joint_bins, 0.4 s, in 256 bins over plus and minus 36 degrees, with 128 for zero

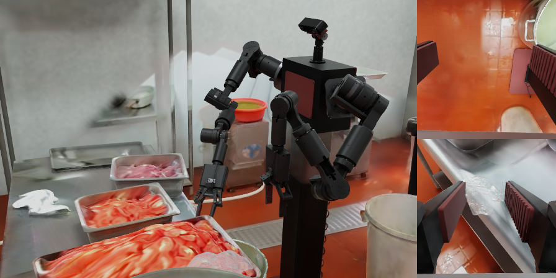R joints -30 106 61 -38 25 31 2, 556 286 19, 47 64 -61, 80 -60 -1, 41. L joints 51 71 -96 -113 -48 143 -49, 369 477 120, -1 2 -100, 0 -100 -2, 86. Camera 1021 1617 845, -32 -88 -34, -94 34 0

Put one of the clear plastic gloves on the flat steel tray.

127 127 127 122 128 132 132 65 128 128 128 128 128 128 128 255
